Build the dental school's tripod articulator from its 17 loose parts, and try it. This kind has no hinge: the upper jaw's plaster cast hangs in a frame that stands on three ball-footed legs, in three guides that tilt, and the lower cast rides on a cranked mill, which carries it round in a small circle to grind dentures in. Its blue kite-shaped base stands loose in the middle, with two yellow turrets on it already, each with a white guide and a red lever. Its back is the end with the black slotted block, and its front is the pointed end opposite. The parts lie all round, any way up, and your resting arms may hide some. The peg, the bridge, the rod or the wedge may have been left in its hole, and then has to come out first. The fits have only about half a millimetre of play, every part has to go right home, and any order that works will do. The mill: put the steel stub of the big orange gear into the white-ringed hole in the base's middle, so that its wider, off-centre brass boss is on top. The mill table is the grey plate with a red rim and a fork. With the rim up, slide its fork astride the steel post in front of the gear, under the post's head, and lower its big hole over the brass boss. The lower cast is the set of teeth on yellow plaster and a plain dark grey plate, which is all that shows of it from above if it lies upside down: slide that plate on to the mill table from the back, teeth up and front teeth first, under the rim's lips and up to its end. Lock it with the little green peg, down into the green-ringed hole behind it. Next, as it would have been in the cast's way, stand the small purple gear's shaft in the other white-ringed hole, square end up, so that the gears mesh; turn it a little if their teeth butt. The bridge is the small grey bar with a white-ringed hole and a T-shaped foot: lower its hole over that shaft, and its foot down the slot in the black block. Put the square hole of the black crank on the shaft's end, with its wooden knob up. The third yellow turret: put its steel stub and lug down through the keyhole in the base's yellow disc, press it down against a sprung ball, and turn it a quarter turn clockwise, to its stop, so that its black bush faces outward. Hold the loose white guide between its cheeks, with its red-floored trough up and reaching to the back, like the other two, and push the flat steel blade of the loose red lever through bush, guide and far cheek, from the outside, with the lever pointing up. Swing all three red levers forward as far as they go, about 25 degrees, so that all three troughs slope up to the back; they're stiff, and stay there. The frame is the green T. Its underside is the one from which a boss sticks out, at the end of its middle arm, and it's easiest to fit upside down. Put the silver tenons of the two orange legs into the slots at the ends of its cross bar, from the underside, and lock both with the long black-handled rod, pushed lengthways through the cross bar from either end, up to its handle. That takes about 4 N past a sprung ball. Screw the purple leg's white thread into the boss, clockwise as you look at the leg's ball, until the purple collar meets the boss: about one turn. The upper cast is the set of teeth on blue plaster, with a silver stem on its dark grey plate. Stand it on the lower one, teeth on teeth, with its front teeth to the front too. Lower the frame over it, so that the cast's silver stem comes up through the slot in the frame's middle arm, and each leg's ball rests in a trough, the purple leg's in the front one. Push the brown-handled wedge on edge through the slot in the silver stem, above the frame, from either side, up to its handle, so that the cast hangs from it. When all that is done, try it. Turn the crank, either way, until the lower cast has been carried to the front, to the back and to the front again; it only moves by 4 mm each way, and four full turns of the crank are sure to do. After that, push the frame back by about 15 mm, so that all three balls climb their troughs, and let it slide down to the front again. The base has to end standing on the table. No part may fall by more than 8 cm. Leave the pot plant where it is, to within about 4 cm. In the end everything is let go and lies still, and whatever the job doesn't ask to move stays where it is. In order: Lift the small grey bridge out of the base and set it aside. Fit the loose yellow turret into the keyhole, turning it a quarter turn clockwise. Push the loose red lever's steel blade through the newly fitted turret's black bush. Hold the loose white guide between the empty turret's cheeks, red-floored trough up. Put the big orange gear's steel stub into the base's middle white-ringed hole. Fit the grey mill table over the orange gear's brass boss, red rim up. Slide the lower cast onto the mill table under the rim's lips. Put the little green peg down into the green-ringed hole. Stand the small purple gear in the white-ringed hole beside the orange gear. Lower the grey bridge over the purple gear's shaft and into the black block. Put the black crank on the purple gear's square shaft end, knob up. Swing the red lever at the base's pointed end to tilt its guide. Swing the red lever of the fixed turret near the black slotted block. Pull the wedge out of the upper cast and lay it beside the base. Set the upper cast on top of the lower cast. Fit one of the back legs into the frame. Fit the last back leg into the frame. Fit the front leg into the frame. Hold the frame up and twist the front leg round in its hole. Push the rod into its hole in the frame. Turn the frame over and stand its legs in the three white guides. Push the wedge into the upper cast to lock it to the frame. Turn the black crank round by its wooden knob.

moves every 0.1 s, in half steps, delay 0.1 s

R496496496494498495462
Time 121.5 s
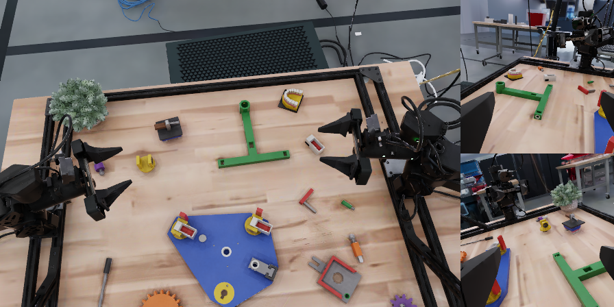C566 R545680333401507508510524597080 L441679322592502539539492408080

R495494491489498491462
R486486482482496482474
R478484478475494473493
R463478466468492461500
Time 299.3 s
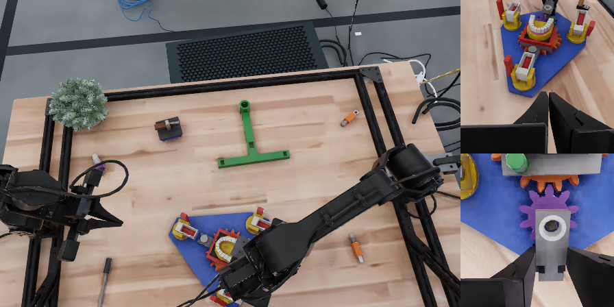C566 R516714272500600501542499591024 L439686291579560488486499401000

R500508500
R500512500
R500512500
R500506500
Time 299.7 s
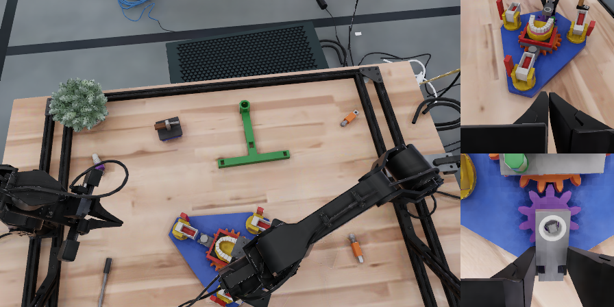C566 R516715272500600501542499591024 L439686291579560488486499401000

R500508500
R500510500
R500512500
R500510498
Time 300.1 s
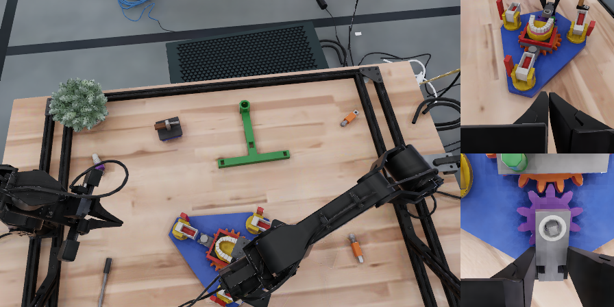C566 R516717272500600501542499591024 L439686291579560488486499401000

R500508498
R500508500
R500510500
R500512500
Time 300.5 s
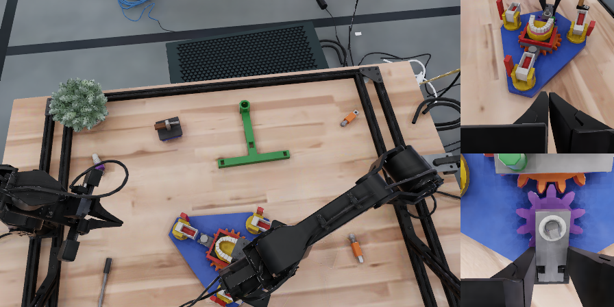C566 R516718272500600501542499591024 L439686291579560488486499401000

R500508500
R500506500
R500506500
R500504500
R500504500
hold
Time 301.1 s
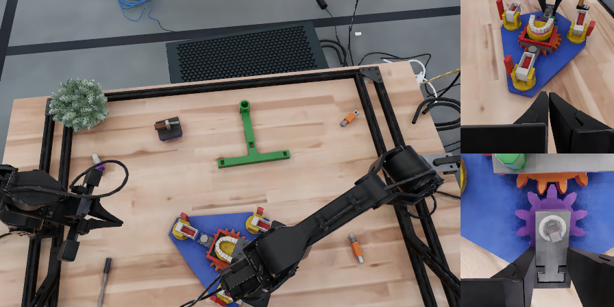C566 R516719272500600501542499591024 L439686291579560488486499401000

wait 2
R500504500
hold
R500504500
hold
R500504500500498500514
R500504500500498500511
R500504502502500500507
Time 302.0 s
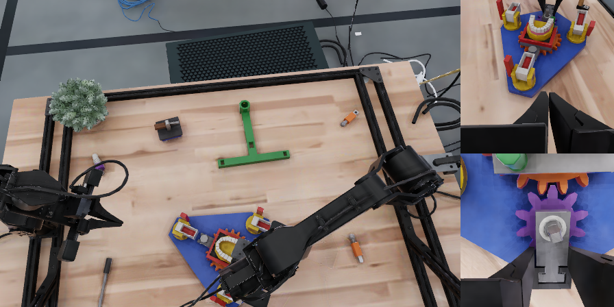C566 R515720272500600501542499591029 L439686291579560488486499401000

R500500500
hold
hold
hold
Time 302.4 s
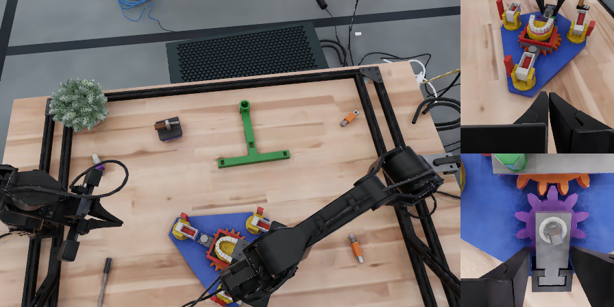C566 R515720272500600502542498591033 L439686291579560488486499401000

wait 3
R500492500
R500482500
R500466498498498500500
R500454498
R501456488495486508500
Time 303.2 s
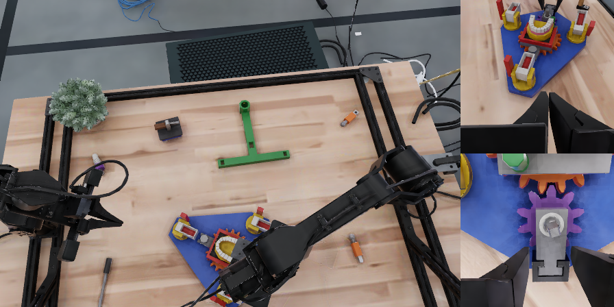C566 R515716272500600502541498591033 L439686291579560488486499401000

R502462478493476513500
R505482466490460521500
R508498459487452527500
R515508453487444533500
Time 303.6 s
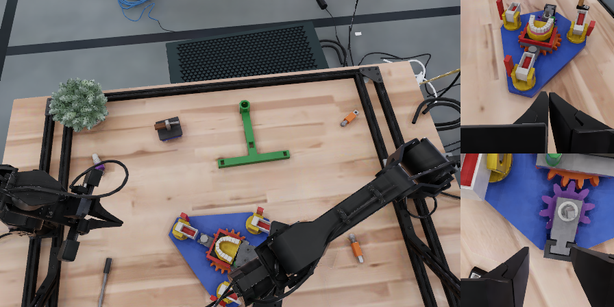C566 R516710267490599495522507597033 L439686291579560488486499401000

R519506452486442537500
R525504456490442539500
R528504459492442539500
R536500465494444542500
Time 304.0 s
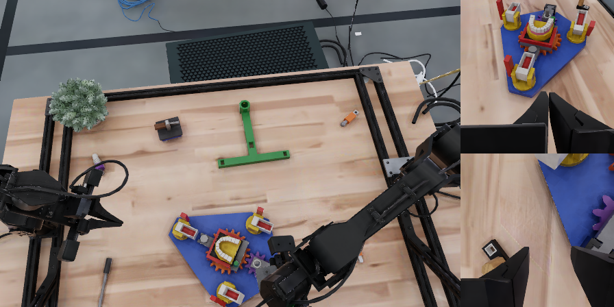C566 R521711257471593478479516596033 L439686291579560488486499401000

R539496468492444543500
R541498472494448544500
R539498470496452544500
R525508470496464536500
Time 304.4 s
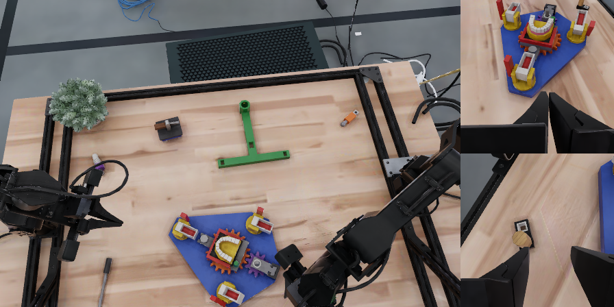C566 R529711250458581459441510580033 L439686291579560488486499401000

R513516473497472528500
R500518478498484516500
R494520481499494506500
R493510489
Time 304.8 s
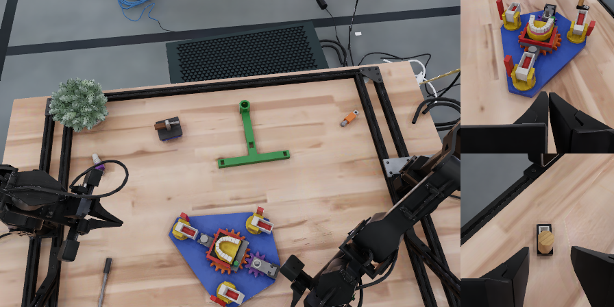C566 R532714246453573450427500569033 L439686291579560488486499401000

R496502496
hold
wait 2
R496504496
R493508493
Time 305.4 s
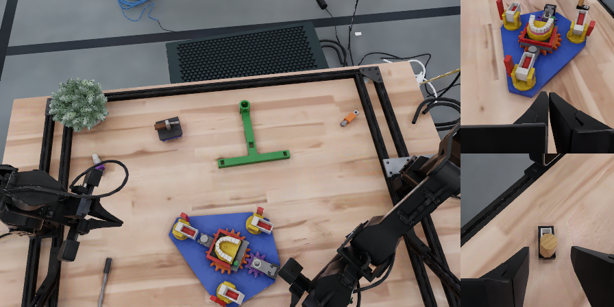C566 R531715245453573450427500569033 L439686291579560488486499401000

R489510491
R489512489500500502500
R489514487
R491510491
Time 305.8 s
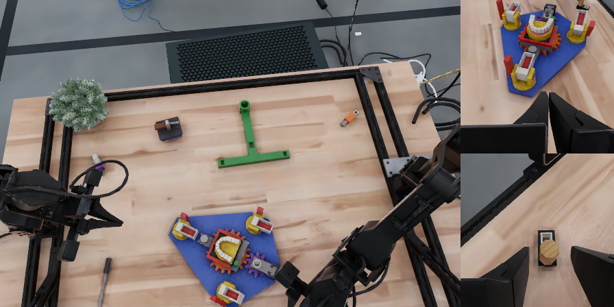C566 R529717243453572450427500569033 L439686291579560488486499401000

R493506493
R493508493
R493510493
R493508493498500502500
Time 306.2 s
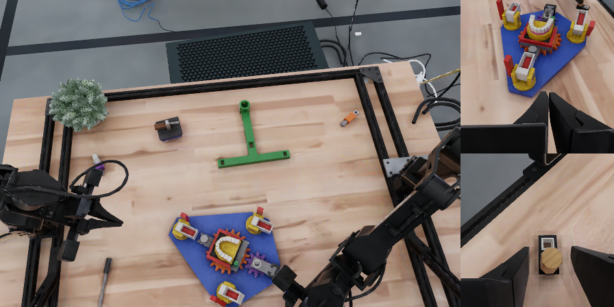C566 R528719241452572450427499568033 L439686291579560488486499401000

R493508493
R495506493
R494508495
R494504495
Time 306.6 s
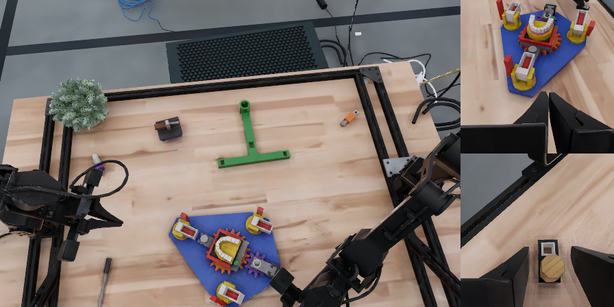C566 R527721240452572449427499568033 L439686291579560488486499401000

R494504495
R494504495
R494506495
R495506493
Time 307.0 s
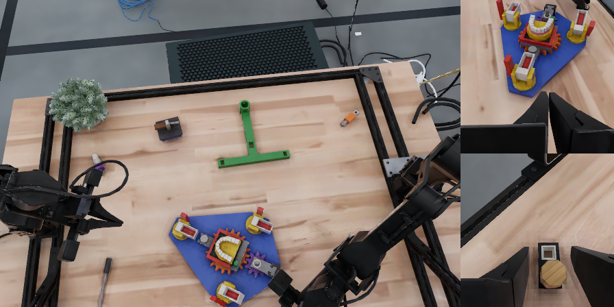C566 R526722239452572449427499568033 L439686291579560488486499401000

R495506493
R494504495
R494504495
R494506495
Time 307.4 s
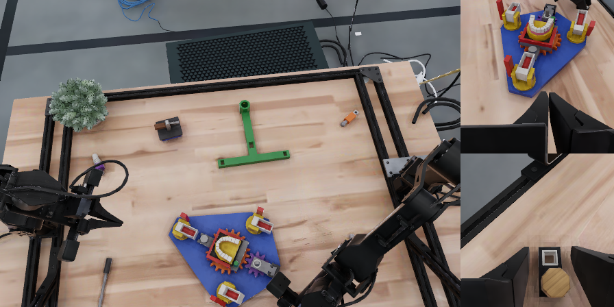C566 R525723238452572449427499568033 L439686291579560488486499401000

R496504496
R498500498500500502476
R500500500500500502476
R500502500500500500485
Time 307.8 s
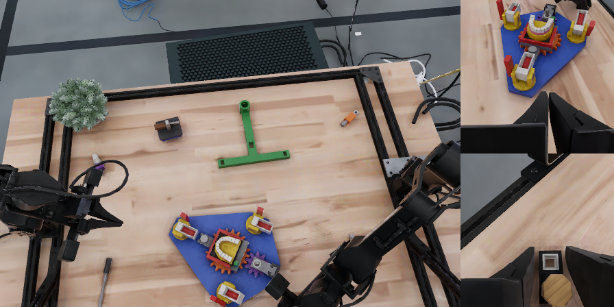C566 R525724237452571449427499568021 L439686291579560488486499401000

R500500500500500500492
R500500500500500500492
R500502502500500500492
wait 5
R500492500
R500486500
R495474506500506498490
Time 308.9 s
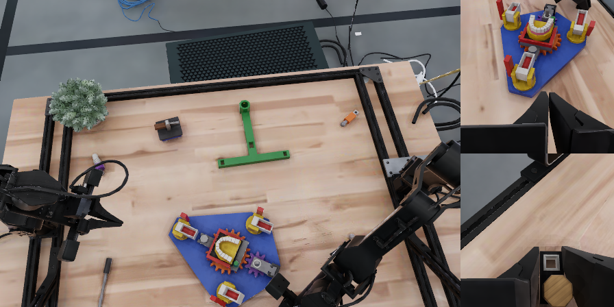C566 R525723238452571449427499568018 L439686291579560488486499401000

R491462509500510498490
R479458526500524496490
R474460540500534496490
R464466559500550496490
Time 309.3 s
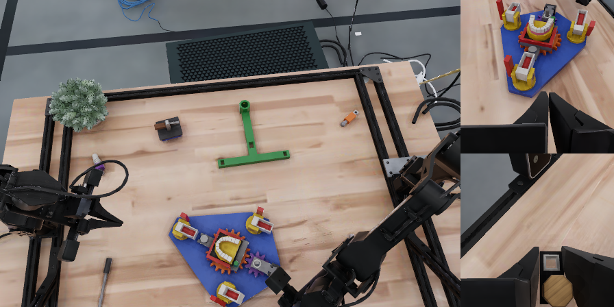C566 R522717241448573456435500576018 L439686291579560488486499401000

R461470572500558496490
R462470581500564498490
R465466585500564500490
R471468584500562504490
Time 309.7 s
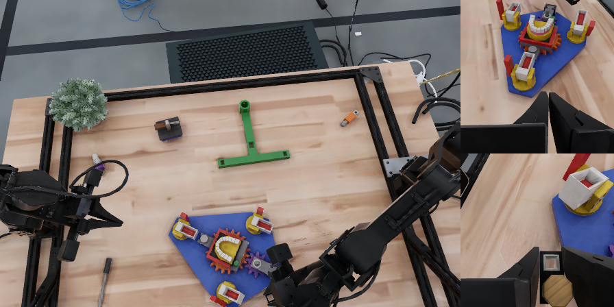C566 R514711256437575481470499595018 L439686291579560488486499401000

R476472580497558506490
R483486565497546506490
R489496551499536506490
R493506529499520506490
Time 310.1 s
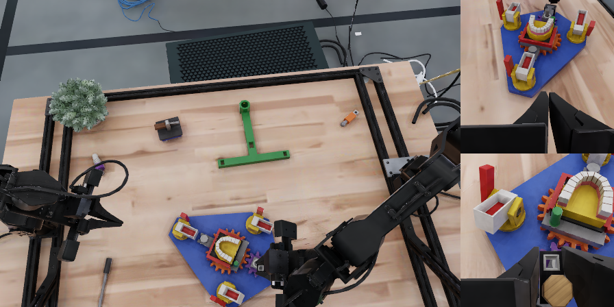C566 R509707271431572505507499600018 L439686291579560488486499401000

R497514514500510504490
R500510502
hold
hold
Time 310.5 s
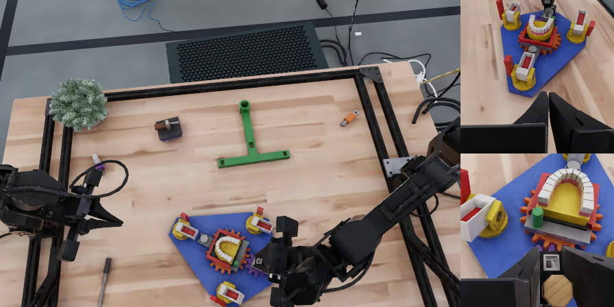C566 R509709274430571510514499599018 L439686291579560488486499401000

hold
R498502500
R496504500
R496506500
R498508498
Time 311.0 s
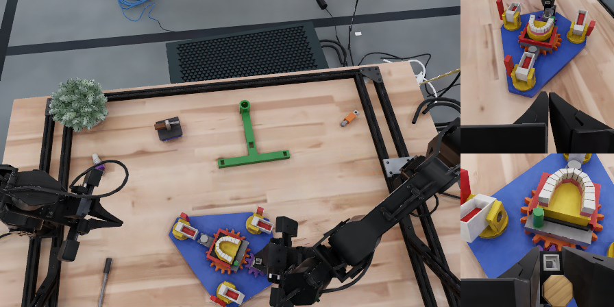C566 R508709274430571510514499599018 L439686291579560488486499401000

R498508498
R498508498
R498506498
R498510500500500502490
